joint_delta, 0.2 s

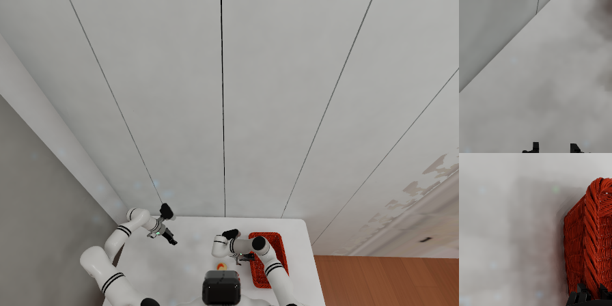R joints 89 115 18 52 77 -91 -104, 297 -149 78, 6 -52 -85, 0 -85 52, 16. L joints -45 -58 128 71 74 72 -143, 370 279 184, 5 -22 -98, -82 -57 9, 45. Camera -59 -17 1320, 69 -1 -73, -1 -100 1

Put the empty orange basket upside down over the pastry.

R485389535655514496542484 L500500500500500500500501
